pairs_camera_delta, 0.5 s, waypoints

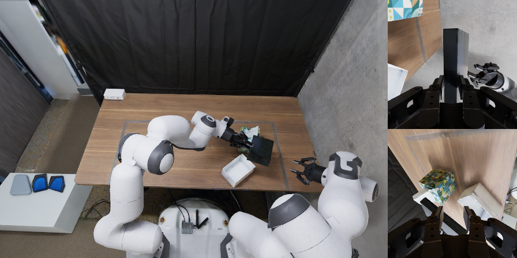R 500 185 1068, -47 -13 87, -26 97 1, 32. L 292 89 1164, 88 47 2, 30 -52 -80, 22. Camera 1236, 0 -56 -83

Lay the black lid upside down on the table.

R: position x=+0 y=+0 z=+0 | L: position x=+54 y=-14 z=-19 rotation rx=-14.9 ry=-14.5 rz=-15.3 grip=-22
